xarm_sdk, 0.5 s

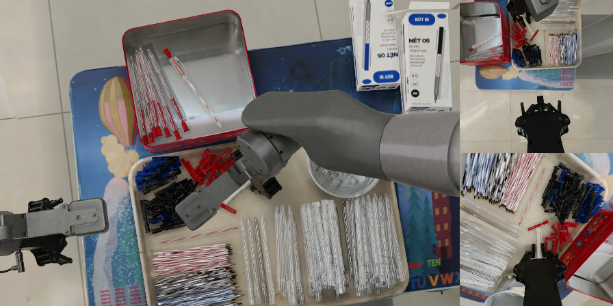R 297 3 11, -8 11 -99, 82 57 0, 16. L 242 277 102, 3 -38 -93, -100 -7 0, 0. Camera 158 52 1198, 15 -2 -99, -11 -99 0
right.set_servo_cartesian([297.1, 2.6, 11.4, -179.7, -7.9, 124.7])
right.set_gripper_position(194)
left.set_servo_cartesian([242.3, 277.1, 102.5, 179.8, -22.2, -85.7])
left.set_gripper_position(0)

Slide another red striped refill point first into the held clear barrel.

right.set_servo_cartesian([296.1, 4.5, 25.0, -179.5, -8.3, 123.8])
right.set_gripper_position(0)
left.set_servo_cartesian([242.3, 277.0, 102.5, 179.8, -22.2, -85.7])
